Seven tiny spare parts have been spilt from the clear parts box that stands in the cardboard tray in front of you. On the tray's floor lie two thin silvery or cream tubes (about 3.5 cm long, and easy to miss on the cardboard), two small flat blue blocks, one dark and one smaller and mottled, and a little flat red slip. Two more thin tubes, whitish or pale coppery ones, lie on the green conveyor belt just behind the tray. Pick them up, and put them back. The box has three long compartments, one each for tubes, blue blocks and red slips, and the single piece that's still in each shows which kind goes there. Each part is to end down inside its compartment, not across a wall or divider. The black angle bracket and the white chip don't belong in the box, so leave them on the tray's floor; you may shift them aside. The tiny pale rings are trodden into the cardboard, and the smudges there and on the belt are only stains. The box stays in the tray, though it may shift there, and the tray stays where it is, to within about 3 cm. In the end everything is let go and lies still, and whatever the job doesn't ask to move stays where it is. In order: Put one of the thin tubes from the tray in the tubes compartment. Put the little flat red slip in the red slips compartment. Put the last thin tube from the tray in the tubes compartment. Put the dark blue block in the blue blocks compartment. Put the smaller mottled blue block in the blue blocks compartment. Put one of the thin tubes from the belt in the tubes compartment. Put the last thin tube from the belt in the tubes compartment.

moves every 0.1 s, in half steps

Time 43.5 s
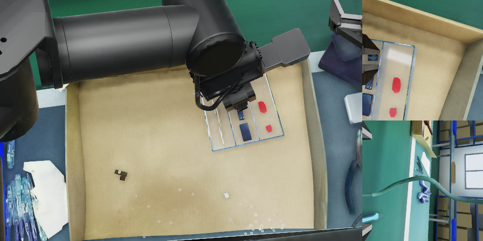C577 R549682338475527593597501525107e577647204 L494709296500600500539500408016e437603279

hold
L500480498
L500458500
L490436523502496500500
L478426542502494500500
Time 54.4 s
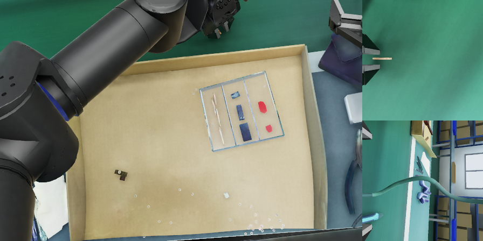C577 R549682338475527593597501525107e577647204 L486713331501600500581499559016e439621269

L491522507
L494510503
L498504502500502502494
L498502502500502502494
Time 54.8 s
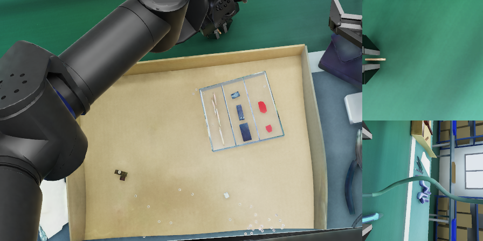C577 R549682338475527593597501525107e577647204 L486715331500600500581500558012e442622269

L498500502502500500487
L496500504502500500490
L496502502
L496500500
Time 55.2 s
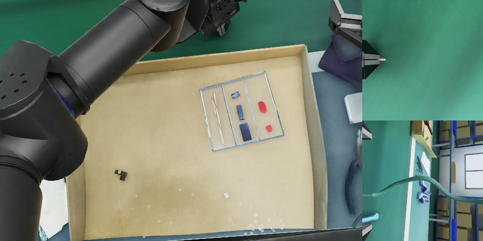C577 R549682338475527593597501525107e577647204 L486715331500600500582500558002e442621269

L496496500
L496490500
L500478502
L502466502
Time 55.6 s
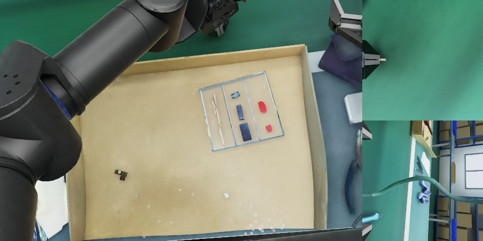C577 R549682338475527593597501525107e577647204 L485712331499600500582501558002e440621269

L502462504
L502464504
L502478504
L502490504
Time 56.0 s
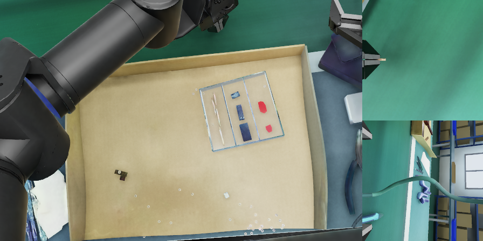C577 R549682338475527593597501525107e577647204 L485707331500600500582500558002e436620269

L500496504
L500498504
L498498502
hold
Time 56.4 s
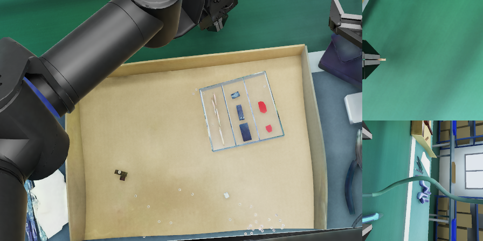C577 R549682338475527593597501525107e577647204 L485707331500600500581500558002e436620269

hold
hold
hold
L500476498
L501450494
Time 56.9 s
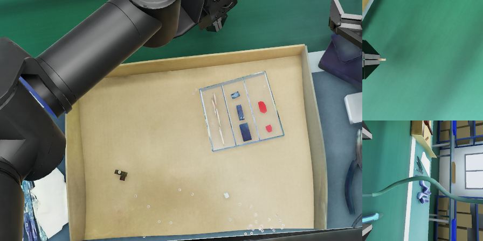C577 R549682338475527593597501525107e577647204 L485704331499600500581501558002e434620269

L505436464500508498500
L506434432500516498500
L509464400500520498500
L511488385500522498500
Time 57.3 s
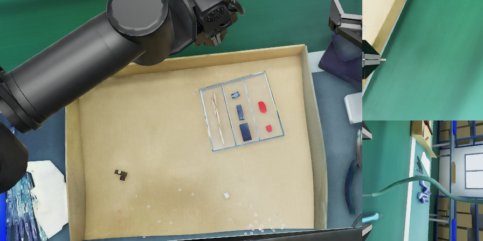C577 R549682338475527593597501525107e577647204 L486693316500600501587500550002e421620264

L510504370498526500500e443500466
L508506372498526500500e451494471
L506506374500526502500
L508510374500524500500
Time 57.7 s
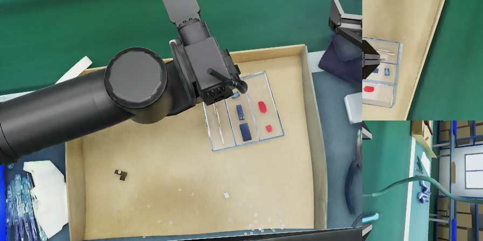C577 R549682338475527593597501525107e577647204 L487694292500600501594500534002e412621257

L509526386498522500500
L505538404496518500500e488506483
L502540440498510500500e496500498
L497536472500506502500
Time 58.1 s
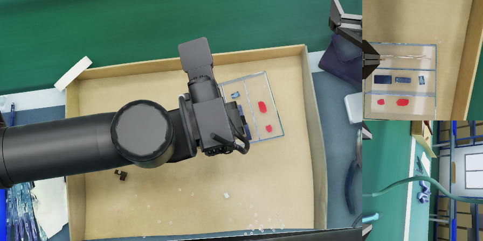C577 R549682338475527593597501525107e577647204 L488700276501600500597499524002e409622254

L499520492
L501508494
L500502496
L500502496
L500502496
L500502496
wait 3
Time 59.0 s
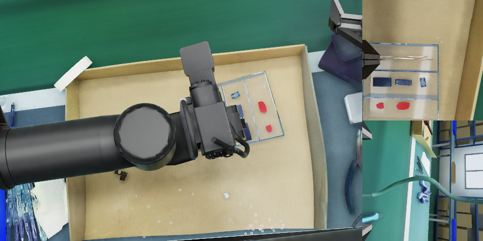C577 R549682338475527593597501525107e577647204 L488702276500600500597500523002e410623253

hold
L500512498
L500524498
L500530498
L500528498
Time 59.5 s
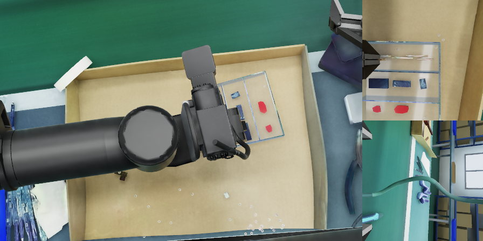C577 R549682338475527593597501525107e577647204 L488706275500600500597500523002e411623253

L500516498500500500514e505494511
L498508500500500500508e503488514
L498500504500500500505
hold
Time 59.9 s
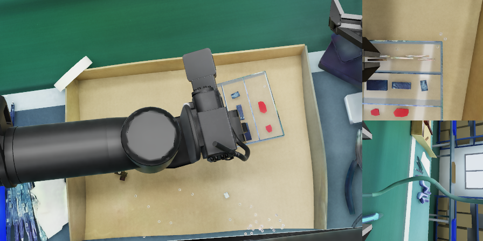C577 R549682338475527593597501525107e577647204 L488708275501600500597499523008e411622255

hold
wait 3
L500482502
L500464502
L502434504502500500517
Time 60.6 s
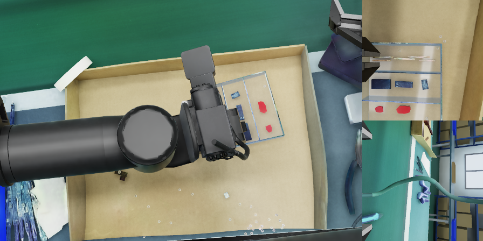C577 R549682338475527593597501525107e577647204 L488703275500600499597500523011e410621255

L500412504502500500517
L500402502502500498526
L496400502502500498518e476450520
L496424502500500498511e482448524
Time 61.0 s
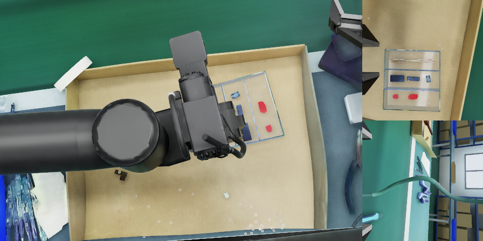C577 R549682338475527593597501525107e577647204 L487685274500600499597500524039e406614257

L491448505
L494476499
L500492500
hold
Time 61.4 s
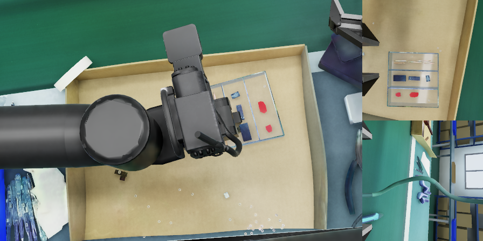C577 R549682338475527593597501525107e577647204 L487680274500600499597500523040e404610259

hold
hold
hold
hold
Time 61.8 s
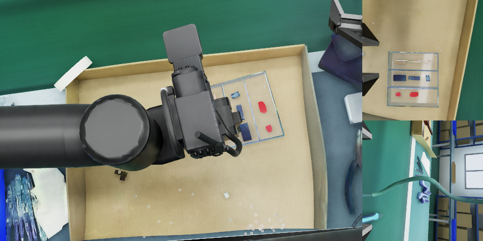C577 R549682338475527593597501525107e577647204 L487680274500600499597500523040e404610259

hold
hold
hold
hold
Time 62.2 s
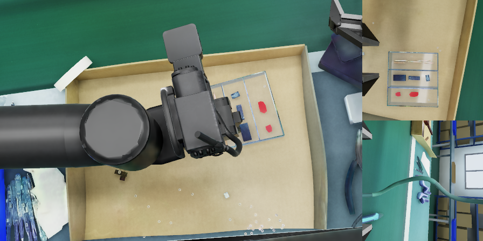C577 R549682338475527593597501525107e577647204 L487680274500600499597500523040e404610259

hold
hold
hold
hold
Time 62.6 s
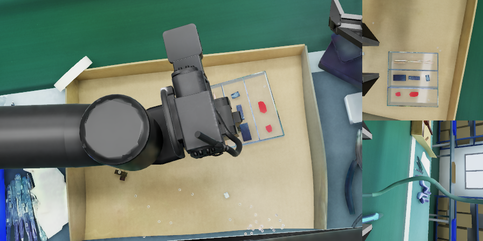C577 R549682338475527593597501525107e577647204 L487680274500600499597500523040e404610259

done
